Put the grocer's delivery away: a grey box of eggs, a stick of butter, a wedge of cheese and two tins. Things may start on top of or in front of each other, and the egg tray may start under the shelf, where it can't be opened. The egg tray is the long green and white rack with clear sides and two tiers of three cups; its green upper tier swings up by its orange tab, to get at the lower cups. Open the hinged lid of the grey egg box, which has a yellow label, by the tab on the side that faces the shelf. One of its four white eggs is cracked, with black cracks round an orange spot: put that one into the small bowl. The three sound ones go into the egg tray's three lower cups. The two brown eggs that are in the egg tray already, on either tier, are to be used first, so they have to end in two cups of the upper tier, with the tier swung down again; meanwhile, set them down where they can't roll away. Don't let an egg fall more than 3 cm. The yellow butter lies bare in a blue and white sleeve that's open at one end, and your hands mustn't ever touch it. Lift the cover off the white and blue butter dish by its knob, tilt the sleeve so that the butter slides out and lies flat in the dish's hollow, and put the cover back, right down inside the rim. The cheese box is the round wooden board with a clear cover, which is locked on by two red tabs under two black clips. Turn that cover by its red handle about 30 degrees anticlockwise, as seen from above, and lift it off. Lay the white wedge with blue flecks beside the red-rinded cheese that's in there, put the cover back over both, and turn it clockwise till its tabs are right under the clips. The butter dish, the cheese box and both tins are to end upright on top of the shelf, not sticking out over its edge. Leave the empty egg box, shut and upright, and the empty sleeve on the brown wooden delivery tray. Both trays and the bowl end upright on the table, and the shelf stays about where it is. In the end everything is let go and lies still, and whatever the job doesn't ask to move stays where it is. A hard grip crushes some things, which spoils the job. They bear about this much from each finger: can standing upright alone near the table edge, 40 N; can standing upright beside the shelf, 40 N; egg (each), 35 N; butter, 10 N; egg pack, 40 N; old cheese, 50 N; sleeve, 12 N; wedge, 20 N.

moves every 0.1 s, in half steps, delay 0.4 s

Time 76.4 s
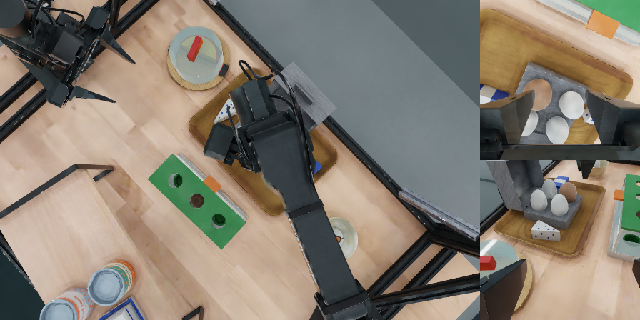C586 R443640294580547463458500409079 L500652257480598497410483539058

L475508483476522516500
L482512487482516513500
L490506496493508507500
L497502497
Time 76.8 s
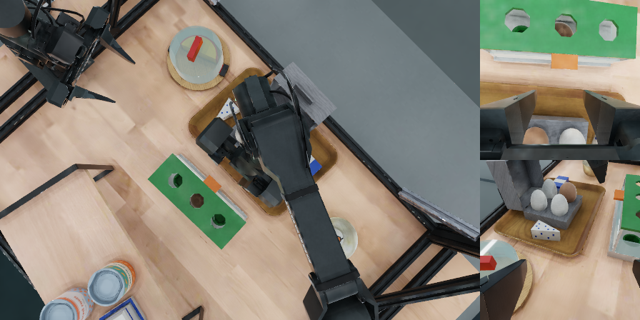C586 R443640294580547463458500409079 L490652251457588478428481566052

hold
hold
hold
hold
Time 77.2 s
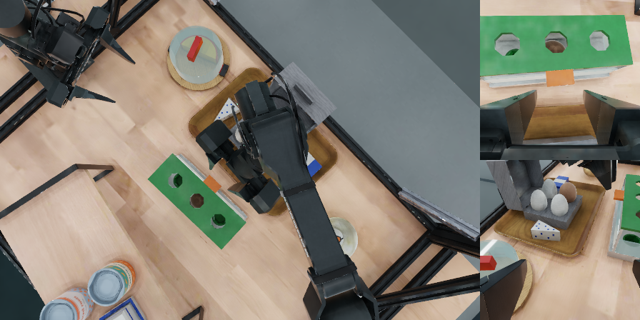C586 R443640294580547463458500409079 L487654249449582474436484575052

hold
L493512496497498500500
L486526494
L483528492
L483524492
L487518493
